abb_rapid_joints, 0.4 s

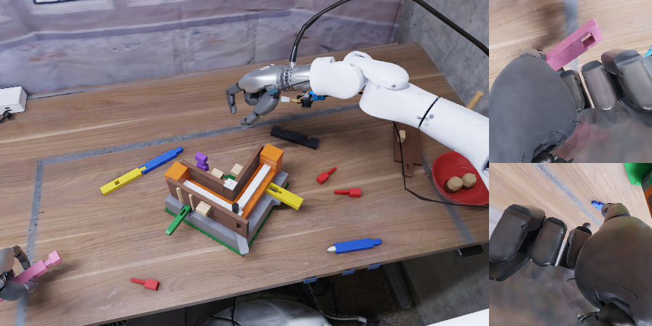R joints 0 -46 -65 -85 -6 5 26, 645 -31 188, -5 39 -92, -94 -32 -9, 26, tips -31 -139 247, -30 -175 249, -8 -135 151, 11 -139 143, 32 -146 135. L joints 111 62 -30 -121 20 23 -18, 404 470 78, 11 -15 -98, 87 49 2, 22, tips -20 152 239, -20 181 239, 0 141 147, 18 144 139, 35 150 128. Camera 48 86 883, 55 -12 -83, -21 -98 0
T_ROB_R: MoveAbsJ [0.0,-46.4,-64.8,-84.5,-5.7,5.4,26.4], vmax, fine, tool0;
T_ROB_R: g_MoveTo 26.3;
T_ROB_R: Set_thumb [-31.0,-139.4,247.1];
T_ROB_R: Set_index [-29.8,-175.1,249.1];
T_ROB_R: Set_middle [-8.2,-134.8,151.4];
T_ROB_R: Set_ring [11.0,-138.5,142.9];
T_ROB_R: Set_little [32.3,-146.0,135.2];
T_ROB_L: MoveAbsJ [111.3,61.9,-29.9,-121.1,20.2,23.4,-18.0], vmax, fine, tool0;
T_ROB_L: g_MoveTo 21.6;
T_ROB_L: Set_thumb [-20.5,151.7,238.5];
T_ROB_L: Set_index [-20.1,181.2,239.3];
T_ROB_L: Set_middle [0.2,141.2,146.5];
T_ROB_L: Set_ring [17.9,144.5,138.6];
T_ROB_L: Set_little [35.4,150.0,128.3];

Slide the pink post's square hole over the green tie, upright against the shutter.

T_ROB_R: MoveAbsJ [-3.6,-53.9,-64.5,-105.0,-14.3,-5.5,22.1], vmax, fine, tool0;
T_ROB_R: g_MoveTo 28.4;
T_ROB_R: Set_thumb [-30.7,-140.2,246.9];
T_ROB_R: Set_index [-29.6,-174.7,249.0];
T_ROB_R: Set_middle [-8.3,-134.9,151.3];
T_ROB_L: MoveAbsJ [109.9,58.8,-30.8,-128.7,16.9,26.8,-18.2], vmax, fine, tool0;
T_ROB_L: g_MoveTo 0.0;
T_ROB_L: Set_thumb [-20.5,151.6,238.6];
T_ROB_L: Set_index [-20.2,181.9,239.5];
T_ROB_L: Set_ring [17.9,144.5,138.5];
